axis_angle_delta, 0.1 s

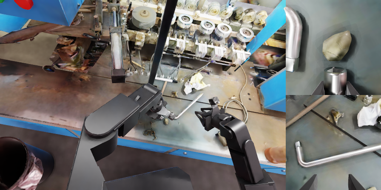R 411 -274 130, 69 22 -69, 31 -95 0, 32. L 456 -115 15, -19 -34 -92, -67 73 -13, 22. Camera 230 88 766, 42 -16 -89, -18 -98 9

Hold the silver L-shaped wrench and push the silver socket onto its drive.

right position: 0.0 0.0 0.0; rotation: 0.90 -0.43 -0.08 0.1; gripper: 3.2
left position: -0.1 -0.1 1.3; rotation: -0.86 -0.02 0.51 0.4; gripper: 0.0
